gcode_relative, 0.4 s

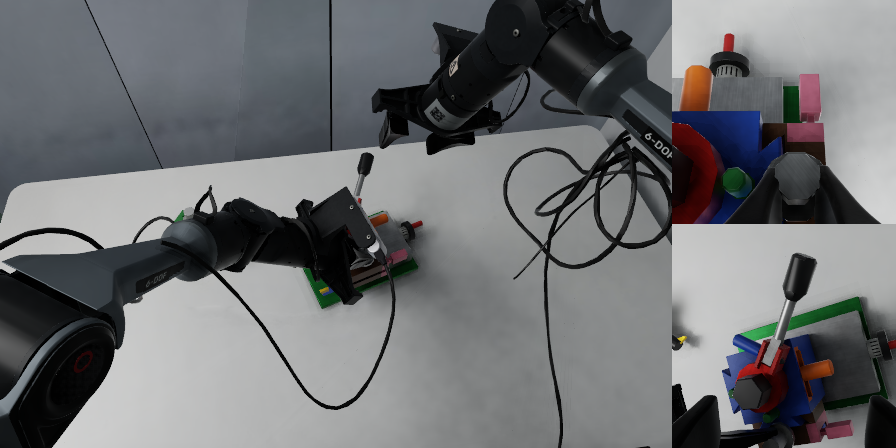R 422 -105 264, 28 31 -91, -1 -94 -33, 64. L 341 -31 120, 20 -67 -72, -96 -29 0, 17. Camera 10 48 710, 55 -8 -83, -14 -99 0

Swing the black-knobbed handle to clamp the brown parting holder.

T1 G91 G1 X15.8 Y9.3 Z-21.9 A-0.4 B3.2 C-15.5 S64.3
T2 G91 G1 X0.0 Y0.0 Z0.0 A0.0 B0.0 C0.0 S0.0
